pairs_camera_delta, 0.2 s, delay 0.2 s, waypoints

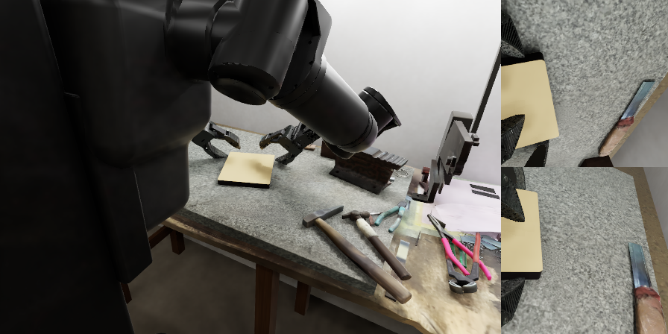R 63 -42 1111, -51 31 80, 77 59 26, 64. L -59 -49 1120, 70 47 53, 71 -40 -58, 65. Camera 537, 1 -87 -49

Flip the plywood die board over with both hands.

R: position x=-10 y=-17 z=-11 rotation rx=+0.2 ry=-0.6 rz=+0.4 grip=+1 | L: position x=+9 y=-17 z=-10 rotation rx=+0.0 ry=+0.2 rz=-0.3 grip=-1
